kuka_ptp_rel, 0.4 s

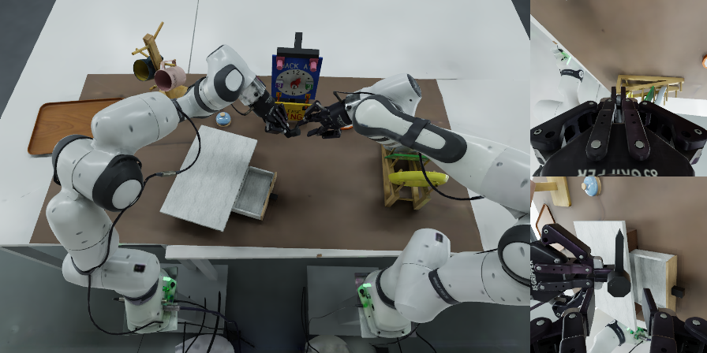R joints 64 -29 -39 -139 30 140 28, 437 -118 274, 10 71 -70, -33 -64 -70, 46. L joints -11 14 -32 -102 -42 114 -93, 446 -65 230, -34 -64 -69, 94 -30 -17, 8. Camera -168 -4 1145, 44 1 -90, 2 -100 0

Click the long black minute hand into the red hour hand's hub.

R: PTP_REL {A1 1.02, A2 0.66, A3 1.77, A4 -3.29, A5 2.65, A6 7.70, A7 -0.61}
R: GRIP(45.6)
L: PTP_REL {A1 0.12, A2 -0.12, A3 0.00, A4 -0.09, A5 -0.14, A6 -0.19, A7 0.18}
L: GRIP(0.0)
